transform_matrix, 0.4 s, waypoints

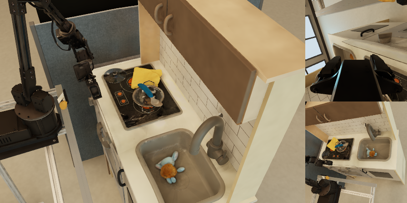R 163 39 163, 4 -78 -62, 13 62 -77, 55. Camera 92 -622 775, 25 66 -71, 93 -36 0
matrix: -0.991 0.129 0.042 0.163 0.047 0.620 -0.783 0.039 -0.127 -0.774 -0.620 0.163; gripper: 0.055

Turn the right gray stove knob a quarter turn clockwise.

matrix: -0.984 -0.015 0.177 0.143 -0.176 0.226 -0.958 0.033 -0.025 -0.974 -0.225 0.077; gripper: 0.056
